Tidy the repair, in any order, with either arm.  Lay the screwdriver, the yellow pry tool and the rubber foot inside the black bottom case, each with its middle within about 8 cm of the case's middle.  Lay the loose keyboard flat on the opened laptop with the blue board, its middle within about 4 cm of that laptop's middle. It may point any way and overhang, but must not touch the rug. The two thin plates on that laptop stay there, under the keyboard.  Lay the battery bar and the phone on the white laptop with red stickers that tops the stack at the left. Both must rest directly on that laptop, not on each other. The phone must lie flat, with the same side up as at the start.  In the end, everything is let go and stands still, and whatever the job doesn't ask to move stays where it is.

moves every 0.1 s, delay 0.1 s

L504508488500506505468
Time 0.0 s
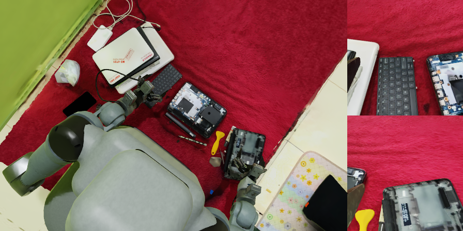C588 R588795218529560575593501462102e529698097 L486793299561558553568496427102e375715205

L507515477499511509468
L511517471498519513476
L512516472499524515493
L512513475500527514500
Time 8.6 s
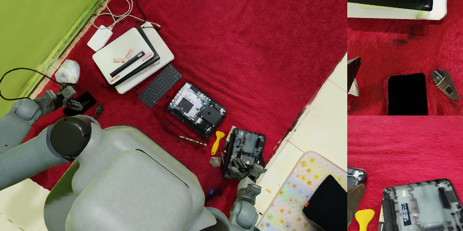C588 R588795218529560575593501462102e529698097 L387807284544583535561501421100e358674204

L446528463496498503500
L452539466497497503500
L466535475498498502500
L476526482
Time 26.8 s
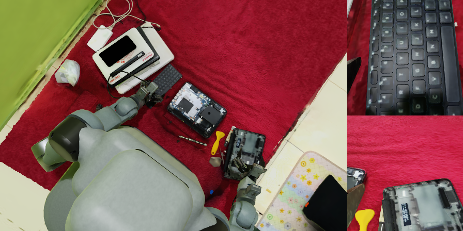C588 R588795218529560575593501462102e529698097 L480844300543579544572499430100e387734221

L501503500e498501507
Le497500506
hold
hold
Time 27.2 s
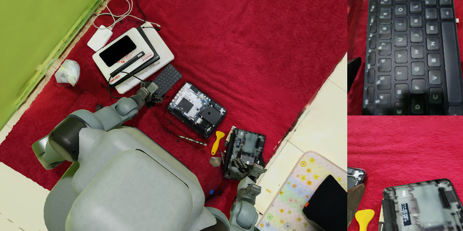C588 R588795218529560575593501462102e529698097 L480845300543579544572499430100e387734222

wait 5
L500501501
L500502500
L500506500
L500508499
L500506499
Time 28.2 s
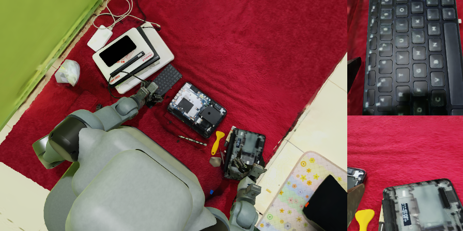C588 R588795218529560575593501462102e529698097 L480847300543579544572499430100e387735223

L501503499
hold
hold
hold
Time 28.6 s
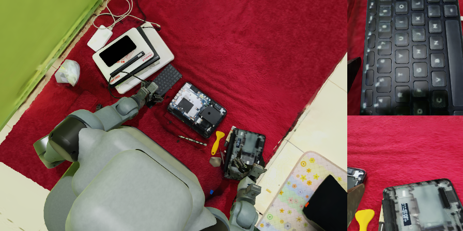C588 R588795218529560575593501462102e529698097 L480848300543579544572499430100e388735223

L500500499500500500481
L500500499500500500481
L500500499500500500485
L500500499500500501485
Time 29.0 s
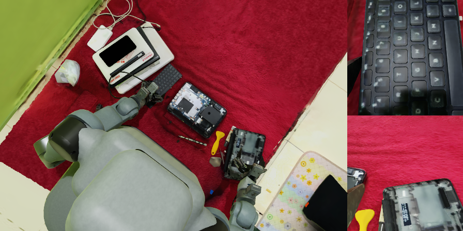C588 R588795218529560575593501462102e529698097 L480848300543579544572499430097e388735223

L500500499500500500485
hold
hold
hold
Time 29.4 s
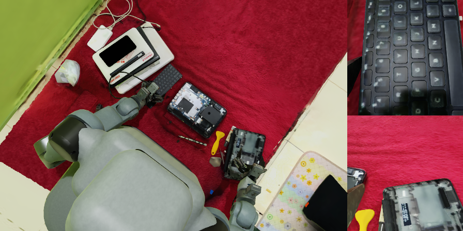C588 R588795218529560575593501462102e529698097 L480847300543579544572499430097e388735223

hold
L500499500
L500497500
L503497496
L506498494
L506488494
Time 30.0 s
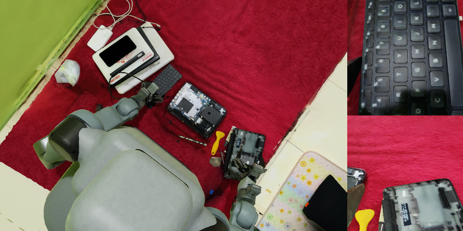C588 R588795218529560575593501462102e529698097 L481847299543579544572499430097e387734223

L503477498e488492502
L505458500501503501490e480487506
L509446498500506503490
L523452489498516504490
